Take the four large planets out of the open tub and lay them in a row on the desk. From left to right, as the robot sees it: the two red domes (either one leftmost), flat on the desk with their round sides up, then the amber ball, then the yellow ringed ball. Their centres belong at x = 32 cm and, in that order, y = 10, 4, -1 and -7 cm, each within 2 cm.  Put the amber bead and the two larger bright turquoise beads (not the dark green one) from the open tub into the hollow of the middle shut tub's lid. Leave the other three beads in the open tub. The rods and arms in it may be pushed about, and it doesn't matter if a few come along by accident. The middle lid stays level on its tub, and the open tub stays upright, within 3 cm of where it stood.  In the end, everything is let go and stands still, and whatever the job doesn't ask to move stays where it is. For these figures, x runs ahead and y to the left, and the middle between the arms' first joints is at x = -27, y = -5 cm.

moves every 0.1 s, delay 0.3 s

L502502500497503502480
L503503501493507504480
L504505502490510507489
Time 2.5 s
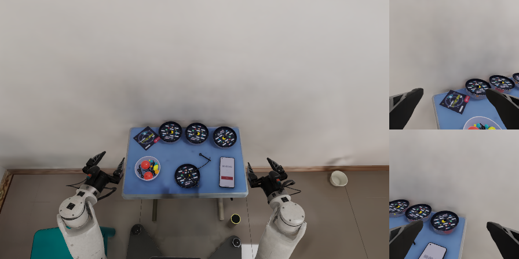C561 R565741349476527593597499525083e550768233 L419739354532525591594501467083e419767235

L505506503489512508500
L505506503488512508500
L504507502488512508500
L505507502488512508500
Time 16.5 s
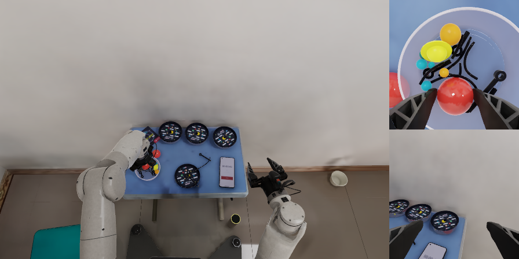C561 R565741349476527593597499525083e550768233 L439801368500600500443500418043e431685306

L500500500500500500491
L500488500
L500477500
L500468501e489479494
L501467499e487479493
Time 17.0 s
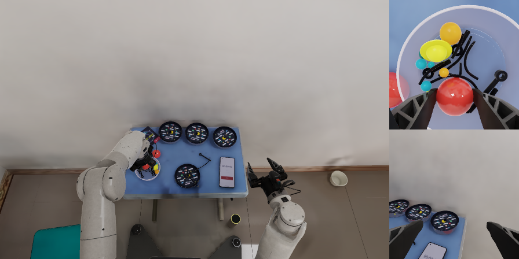C561 R565741349476527593597499525083e550768233 L439799367500600500443500418043e430683306

L501480500
L501495500
hold
hold
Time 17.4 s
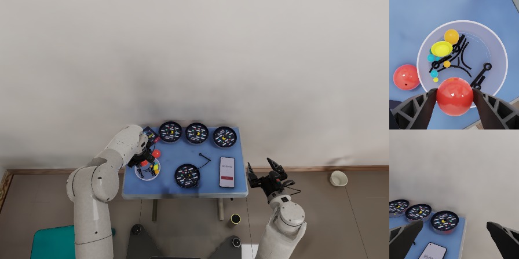C561 R565741349476527593597499525083e550768233 L440787368500600501443501418043e428677304

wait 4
L510499508502505500490
L520499517504510499490
L528498523505513499490
L527498525506513499490
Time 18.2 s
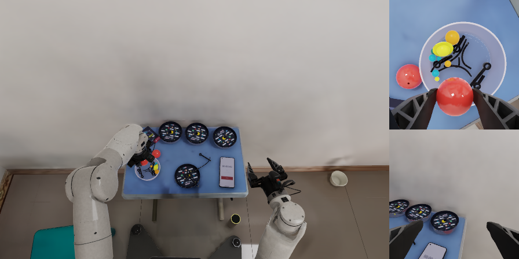C561 R565741349476527593597499525083e550768233 L440788368500600500442500418043e428677304

L521498519505510499490
L520500517504510499490
L526502521505512499490
L524502517504509499490
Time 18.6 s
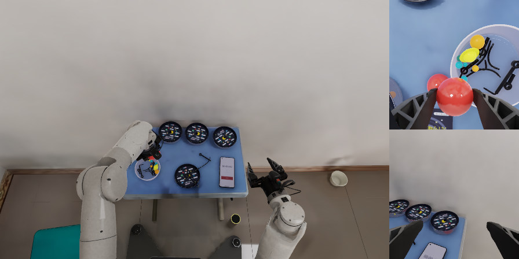C561 R565741349476527593597499525083e550768233 L451788377502600508428507431043e434681306

L519508510503506499490e505515503
L516514506503505500490e504516502
L516516502502504499490
L513512503502504499490
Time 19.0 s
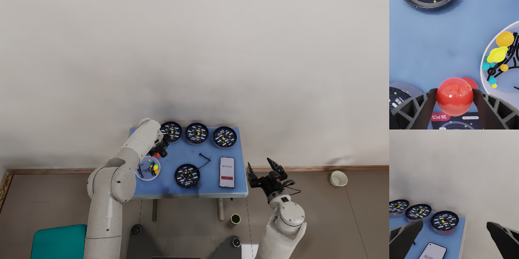C561 R565741349476527593597499525083e550768233 L459789383504599512419510442043e439687307

L510508503
L507507502
L505507501
L504507501
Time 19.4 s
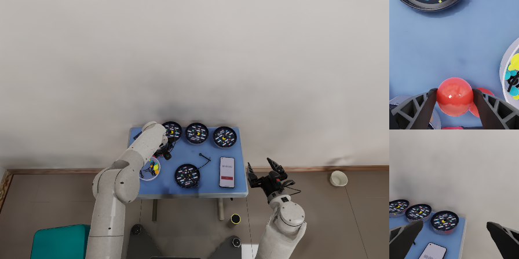C561 R565741349476527593597499525083e550768233 L464795384506599514417513446043e440692308

L504505501
L504504501
L504504501
L504505501
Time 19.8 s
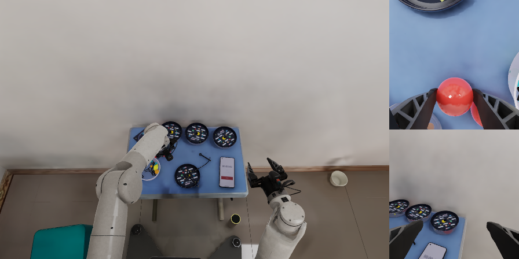C561 R565741349476527593597499525083e550768233 L465798384506599514417512446043e442695308

L504504501
L503501501500501500514
L501499502500501500508
L501499501
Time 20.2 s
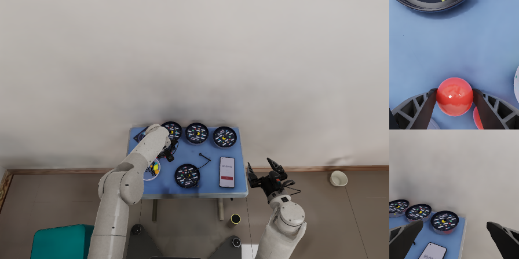C561 R565741349476527593597499525083e550768233 L467801383506599514417512446043e442697308

hold
hold
hold
hold
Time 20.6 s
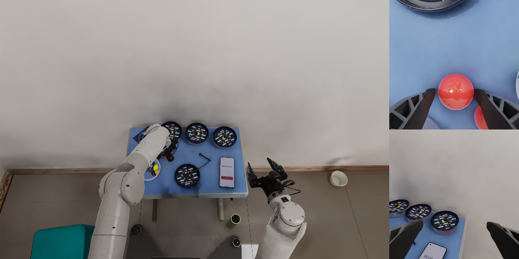C561 R565741349476527593597499525083e550768233 L467801384506599514416512447051e443697308

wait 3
L497487496
L494474492500502500500
L486468483499508501489
L482471472498512502489
L481485469497513502494
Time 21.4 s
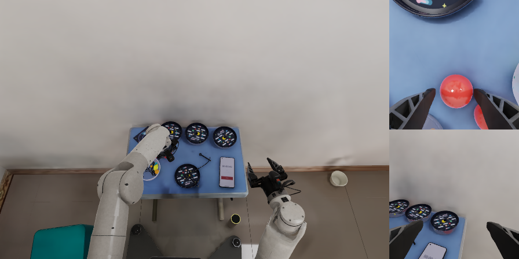C561 R565741349476527593597499525083e550768233 L466795383506599515415513448051e441690307

L484499472497513502500e482482494
L487504477497510502500e484490496
L495501487498505500500
L497501490499505500500
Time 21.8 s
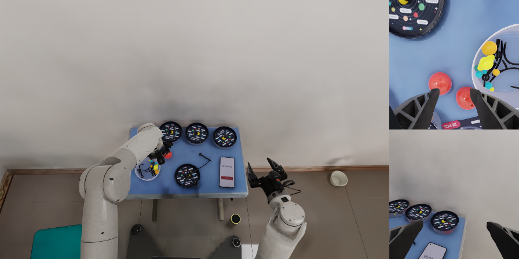C561 R565741349476527593597499525083e550768233 L458787373505599511407508465041e435676304

L494502489499506500500
L493502489499505500500
L494501491499503501500
L495501492499503501500
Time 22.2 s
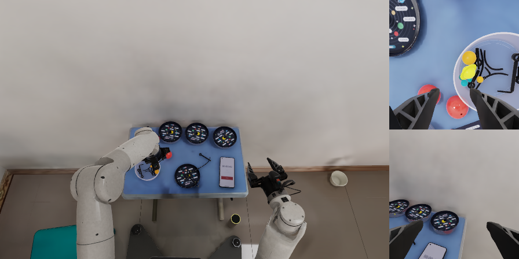C561 R565741349476527593597499525083e550768233 L456788368505599510404507474041e431674303

L496501494499503500500
L496501494499502500500
L496501494499502500500
L496501494499503500500
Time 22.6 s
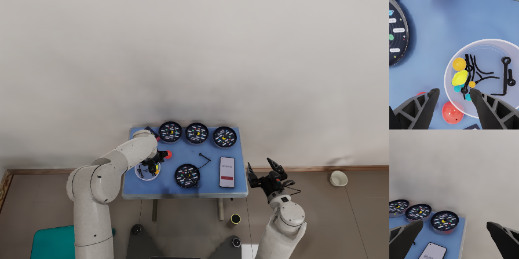C561 R565741349476527593597499525083e550768233 L454788365505600509403506478041e430672303

L497501496
L499500498
hold
hold
